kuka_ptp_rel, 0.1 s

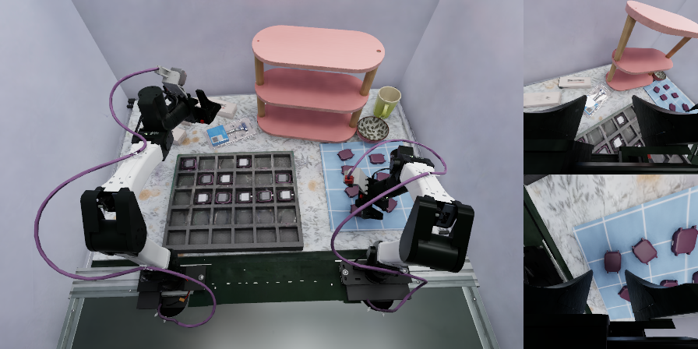R joints -15 77 44 -60 -30 -89, 193 -299 62, 10 49 -86, 96 -28 -5, 64. L joints -4 87 65 11 29 -9, 459 185 278, 83 -54 -15, -50 -83 24, 91. Camera -197 9 938, 51 1 -86, -2 -100 -3

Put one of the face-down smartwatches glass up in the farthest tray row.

R: PTP_REL {A1 0.14, A2 0.18, A3 -0.59, A4 1.00, A5 0.12, A6 0.24}
R: GRIP(63.6)
